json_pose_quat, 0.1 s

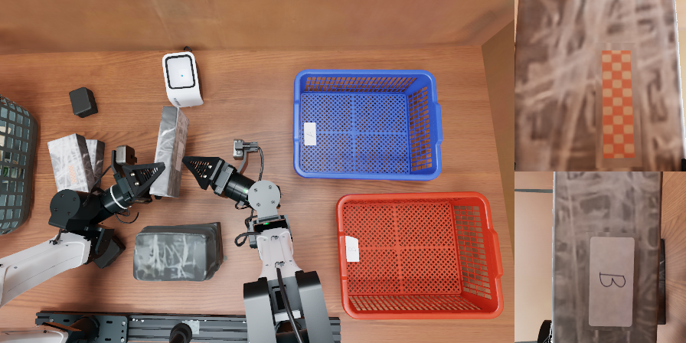R 391 -38 149, 43 90 -1, -2 0 -100, 97. L 380 26 143, 48 -88 -2, 3 0 100, 71. Camera 305 -196 699, 13 4 -99, 1 -100 -4
{"right": {"position": [0.391, -0.038, 0.149], "rotation": [0.688, -0.691, 0.164, -0.151], "gripper": 0.097}, "left": {"position": [0.380, 0.026, 0.143], "rotation": [0.681, 0.688, 0.187, 0.166], "gripper": 0.071}}

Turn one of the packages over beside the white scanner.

{"right": {"position": [0.413, -0.010, 0.145], "rotation": [0.682, -0.689, 0.187, -0.157]}, "left": {"rotation": [0.681, 0.688, 0.188, 0.165], "gripper": 0.031}}
